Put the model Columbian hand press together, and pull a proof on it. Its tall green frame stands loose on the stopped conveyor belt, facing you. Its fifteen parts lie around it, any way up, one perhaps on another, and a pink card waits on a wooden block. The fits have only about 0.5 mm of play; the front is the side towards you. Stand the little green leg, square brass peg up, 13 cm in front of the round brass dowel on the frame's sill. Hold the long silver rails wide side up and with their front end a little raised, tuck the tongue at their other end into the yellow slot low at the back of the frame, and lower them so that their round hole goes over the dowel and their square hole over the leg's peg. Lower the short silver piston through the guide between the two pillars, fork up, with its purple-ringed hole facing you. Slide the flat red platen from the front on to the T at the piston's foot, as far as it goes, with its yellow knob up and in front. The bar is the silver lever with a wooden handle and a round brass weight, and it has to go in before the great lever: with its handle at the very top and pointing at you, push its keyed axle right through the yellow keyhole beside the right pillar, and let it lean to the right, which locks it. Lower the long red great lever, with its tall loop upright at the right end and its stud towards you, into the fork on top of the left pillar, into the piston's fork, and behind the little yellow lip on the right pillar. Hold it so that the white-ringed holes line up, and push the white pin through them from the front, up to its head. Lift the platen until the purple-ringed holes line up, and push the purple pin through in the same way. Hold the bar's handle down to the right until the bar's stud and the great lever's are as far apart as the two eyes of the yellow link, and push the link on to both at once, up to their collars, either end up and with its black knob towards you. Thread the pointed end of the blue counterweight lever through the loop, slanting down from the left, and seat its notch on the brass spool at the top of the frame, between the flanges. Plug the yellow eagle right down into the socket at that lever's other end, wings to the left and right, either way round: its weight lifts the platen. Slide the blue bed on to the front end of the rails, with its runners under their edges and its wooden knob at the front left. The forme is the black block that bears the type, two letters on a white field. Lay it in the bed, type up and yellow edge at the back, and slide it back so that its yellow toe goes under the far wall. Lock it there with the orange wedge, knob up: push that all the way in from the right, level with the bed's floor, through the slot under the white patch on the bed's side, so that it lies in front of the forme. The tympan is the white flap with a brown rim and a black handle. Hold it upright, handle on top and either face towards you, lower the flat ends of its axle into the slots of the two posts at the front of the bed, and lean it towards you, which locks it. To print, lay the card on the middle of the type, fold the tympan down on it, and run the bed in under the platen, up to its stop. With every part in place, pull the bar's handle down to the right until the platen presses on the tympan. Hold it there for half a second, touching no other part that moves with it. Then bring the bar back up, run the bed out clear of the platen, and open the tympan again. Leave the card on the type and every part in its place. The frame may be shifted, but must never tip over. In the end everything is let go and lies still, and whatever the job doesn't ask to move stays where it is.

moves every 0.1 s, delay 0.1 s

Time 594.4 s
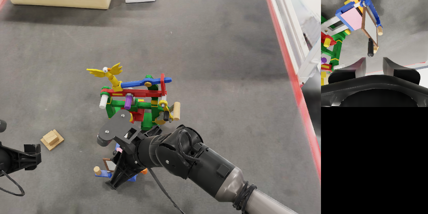C556 R476645310447581526450495414029 L417644314497574567400500496085

R499506506
R500504503
R500501502
hold
hold
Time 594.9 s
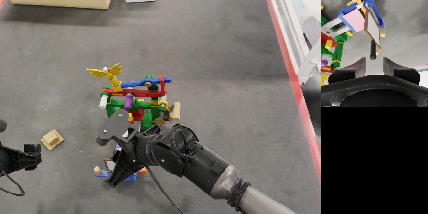C556 R475647312450582527449497414029 L417644314497574567400500496085

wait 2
R498504501
R496507501499500501500
R493510502
R492511503
R492512502
R493510501
R494508501499500501495
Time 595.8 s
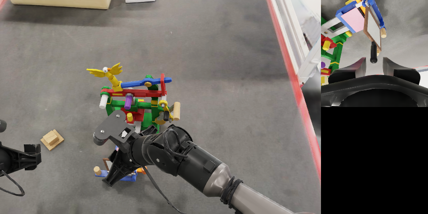C556 R473650313450582527449497414029 L417644314497574567400500496085

R494508502499500501495
R494507503500500500495
R495505503
R496502502
R498498502
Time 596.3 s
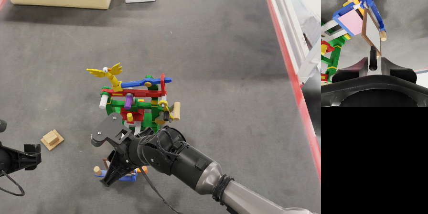C556 R471654314451583525449496414023 L417644314497574567400500496085

R498496501
R499496501
R499496501
R499496501
R499497501
R499497500
R500498500
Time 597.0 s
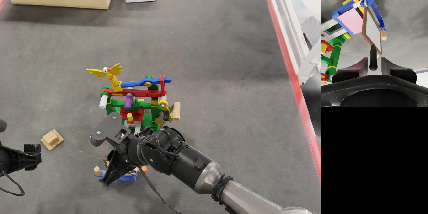C556 R471654315450583526448496414023 L417644314497574567400500496085

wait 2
R500499500500500500495
R500499500500500500495
R500499500500500500495
R500499500500500500495
R500499500500500500495
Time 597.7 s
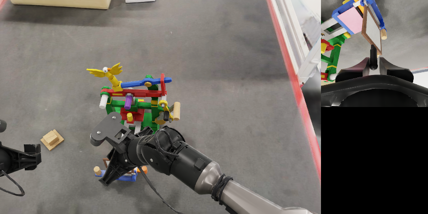C556 R471654315450582526449496414016 L417644314497574567400500496085

R500500499500500500495
R501500499500500500495
R501500499500500500495
R500500499500500500495
R501500500500500500509
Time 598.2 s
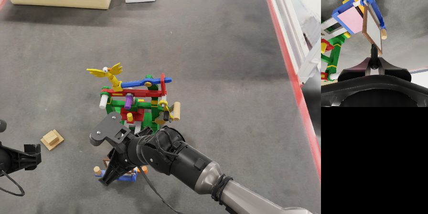C556 R471653315450582526449496414013 L417644314497574567400500496085

hold
hold
hold
R501500498502499499500
R502501496504498498500
R502501493506497496500
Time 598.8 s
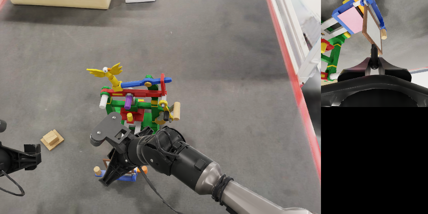C556 R471653314450582527449497414013 L417644314497574567400500496085

R501502491508496495500
R501502493507496495500
R502502495505497496500
R503504502499500499500
R503506508495503501500
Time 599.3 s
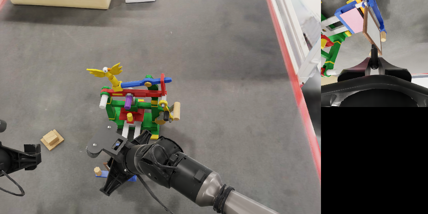C556 R471653311453583531453506412013 L417644314497574567400500496085

R503507511494504501500
R503506512493505502500
R502505512492505502500
R502505511493504502500
R501502511494504504500
